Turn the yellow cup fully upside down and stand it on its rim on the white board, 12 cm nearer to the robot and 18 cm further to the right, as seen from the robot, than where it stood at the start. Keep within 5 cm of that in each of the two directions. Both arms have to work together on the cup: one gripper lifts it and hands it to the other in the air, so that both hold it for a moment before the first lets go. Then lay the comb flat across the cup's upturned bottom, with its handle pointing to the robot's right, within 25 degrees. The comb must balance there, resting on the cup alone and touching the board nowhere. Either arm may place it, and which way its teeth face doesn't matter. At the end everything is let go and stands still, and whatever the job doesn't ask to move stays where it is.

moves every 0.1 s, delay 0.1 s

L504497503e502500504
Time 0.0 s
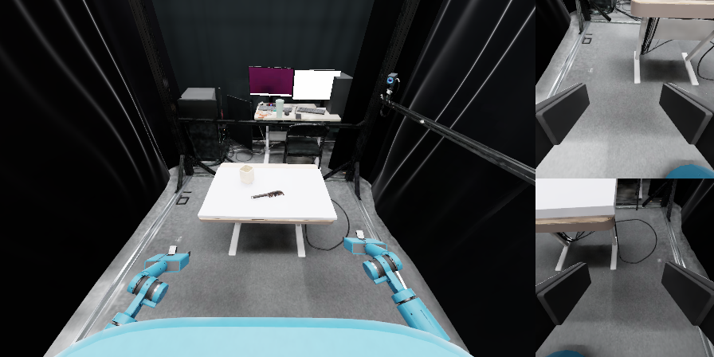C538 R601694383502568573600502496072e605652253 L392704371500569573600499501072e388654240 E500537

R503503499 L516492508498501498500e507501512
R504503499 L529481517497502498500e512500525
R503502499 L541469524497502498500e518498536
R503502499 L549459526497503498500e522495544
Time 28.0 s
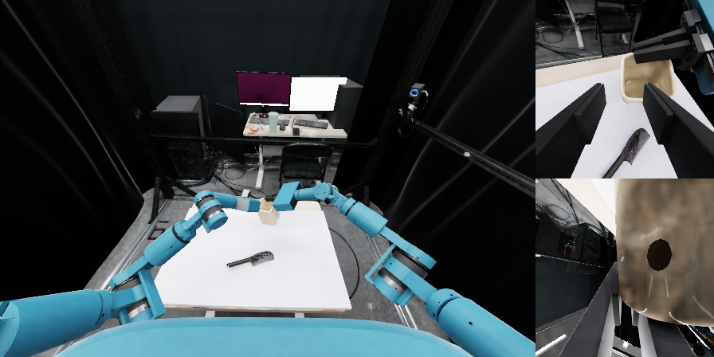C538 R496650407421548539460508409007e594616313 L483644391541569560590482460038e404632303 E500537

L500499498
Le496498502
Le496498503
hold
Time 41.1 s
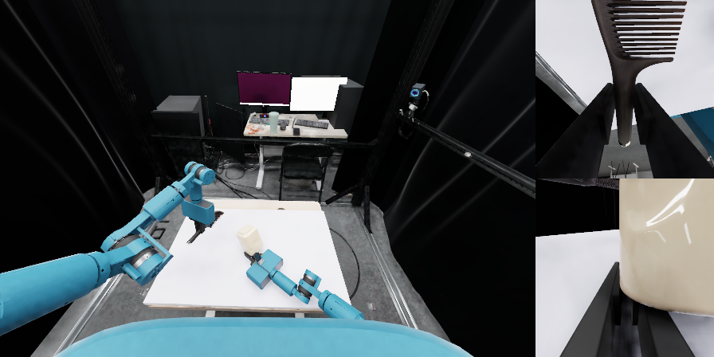C538 R472699366426516566566499575006e570648268 L423671375493598484593501463018e401611319 E500537

R500503500 L500500499500484500490
R500503500500500500516 L501501500500484500490
R500501500500500500516 L501501500500485500490
R500500500500500500508 L500500500500485500490e496499501
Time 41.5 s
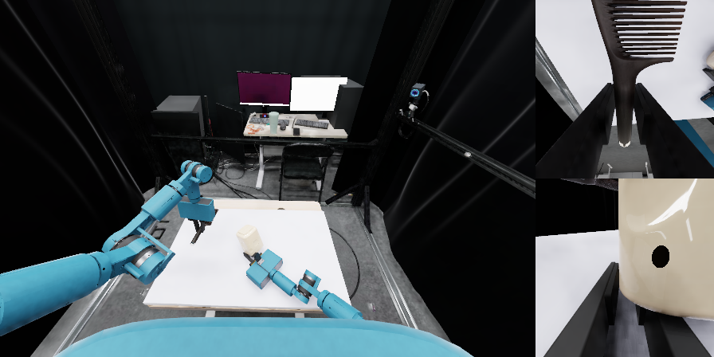C538 R472700366426515566566499575013e569647269 L423671376497599484599500484018e402612319 E500537

L500500500500485500490e495500500
R505500496 L499500500500485500490
R509500492 L501500500500485500490
R506502494 L501500500500492500490
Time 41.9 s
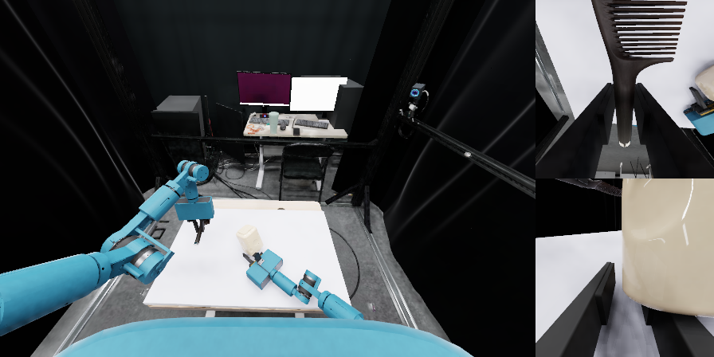C538 R473699365426515565566499575021e571648267 L423671376501599483599501512018e401613319 E500537

R506501494 L501501500500492499490
R509500492 L500501500500486500490
R507501494 L500500500500492500490
R507501494 L501500500500492500490
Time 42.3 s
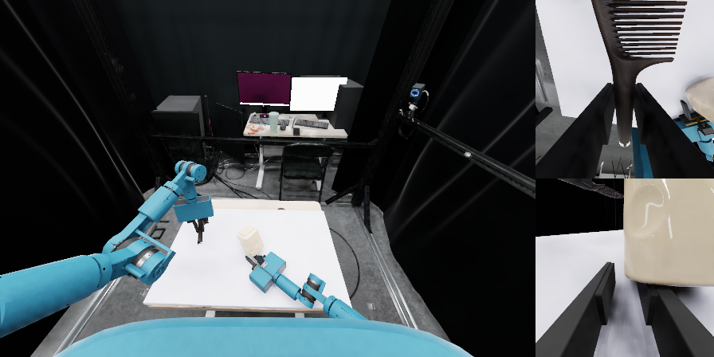C538 R476699362426515565566498575021e575650264 L423671376504599484596500527018e401614318 E500537

R509500492 L500500500500486500490
R507501494 L500501500500492499490e495501499
R507501494 L500501500500492500490e494501500
R509500492 L499500500500486501490
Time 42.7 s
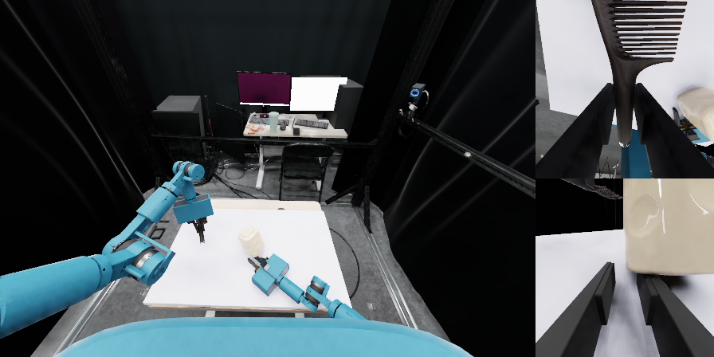C538 R479699360426515565566498575021e579652261 L423671376507599485591500541018e401615317 E500537

R506501494 L500500500500492500490
R506501494 L500500500500491499490
R509500492 L500500500500486500490
R506501494 L501501499500492500490
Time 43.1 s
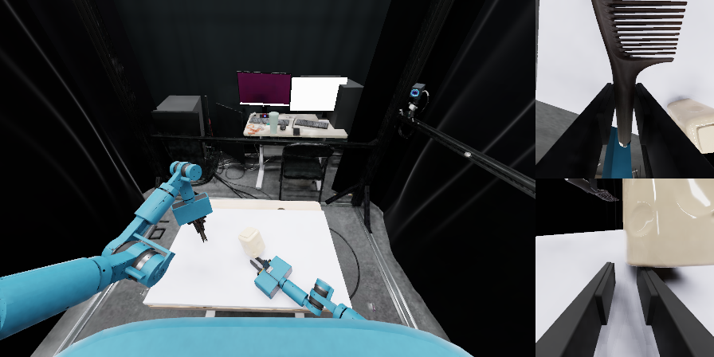C538 R482699357426515565566498575021e583653258 L423671376510599486582500557018e401616316 E500537

R507501494 L501501500500492500490
R509500492 L500500500500486500490
R506501494 L500500500500491499490
R507501494 L501501500500492499490e495502499
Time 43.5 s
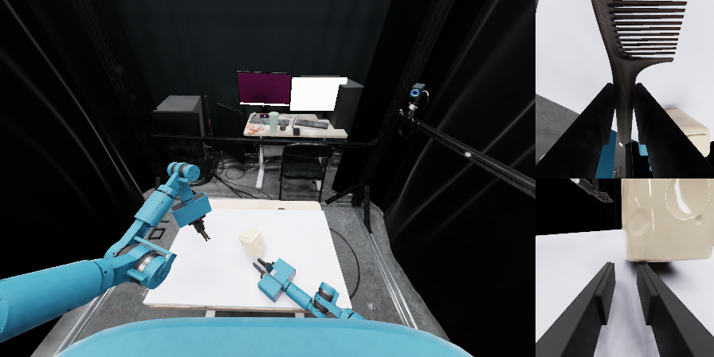C538 R485699354426515565566498575021e587654255 L423671376512599488572500569018e402618315 E500537

R510500492 L501500500500487500490e496504498
R506501494 L499500500500492501490
R506501494 L500501500500491500490
R509500492 L500501500500487500490
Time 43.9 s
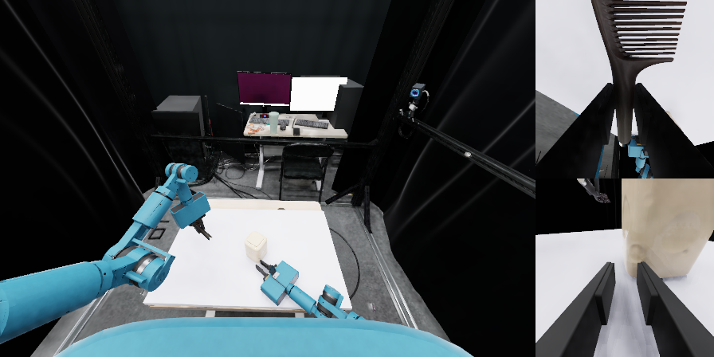C538 R488699352426515565566498575021e590655252 L423671376514599490561499579018e401619314 E500537

R506501494 L500500500500492500490
R506497495 L501496500500492500490
R508493493 L500492500500488500490
R507495494e509501491 L500492500500491499490e496501500
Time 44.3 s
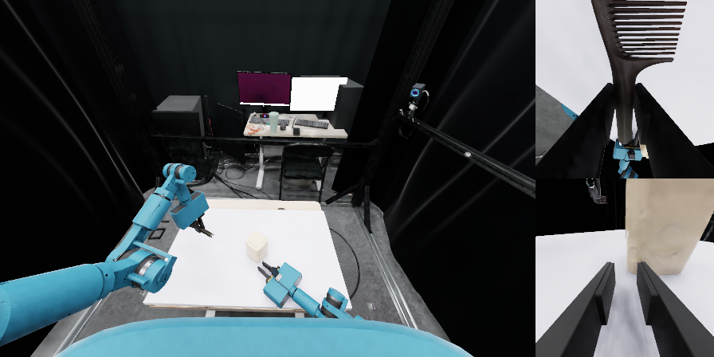C538 R490697349426515566566498575021e594656250 L423670376515599492550500587018e402621313 E500537

R506494494 L501493500500491499490e495500500
R506491494 L499492500500489501490
R506493494 L500492500500491500490
R506491495 L501492501500491499490
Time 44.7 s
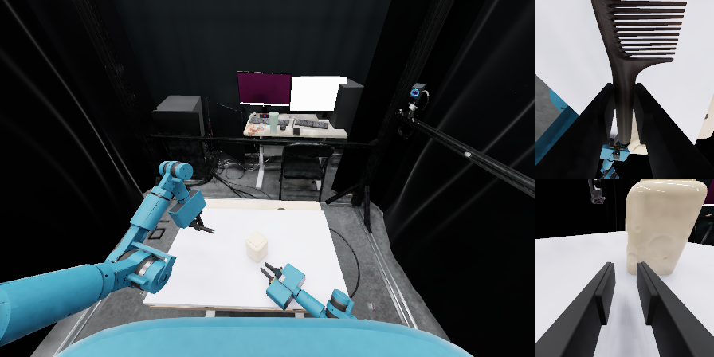C538 R493694347426515566566498575021e599656247 L423666376516599495533499594018e402621312 E500537

R506489495 L500492501500489500490
R505491495 L500492500500490500490
R502496497 L501496500500495500490e496501500
Le494501500
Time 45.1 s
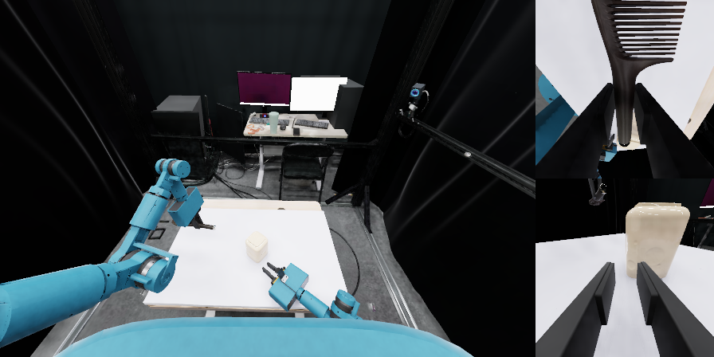C538 R495690345426515566566498575021e604656246 L423663376517598497520500598018e404621312 E500537

hold
hold
hold
L506500501e500500501
L523498505501501499490e504496504
